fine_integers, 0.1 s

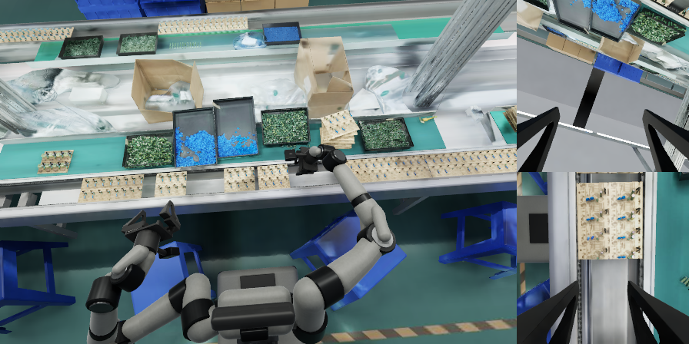R 516 -208 86, -1 41 -91, 100 0 -1, 52. L 279 256 376, 92 1 -39, -14 94 -32, 89. Camera 38 -25 1090, 43 -2 -90, -7 -100 -2
51641,-20770,8625,-19838,-19856,-4199,5151,27941,25608,37642,-3560,19478,-2241,8931

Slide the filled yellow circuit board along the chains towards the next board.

done
